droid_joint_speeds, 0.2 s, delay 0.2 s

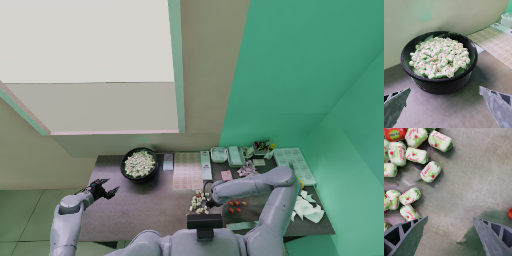R joints 4 -52 -44 -118 146 18 -50, 270 -118 53, 1 -1 -100, 32 -95 1, 53. L joints 153 -21 -139 -84 -54 4 -51, 360 493 202, 70 -41 -58, -52 -86 -2, 83. Camera -56 46 1220, 63 -2 -77, -2 -100 1

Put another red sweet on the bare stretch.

[-0.27, -0.37, 0.30, 0.09, 0.25, -0.42, -0.28, 0.36, 0.00, 0.00, 0.00, 0.00, 0.00, 0.00, 0.00, 0.00]
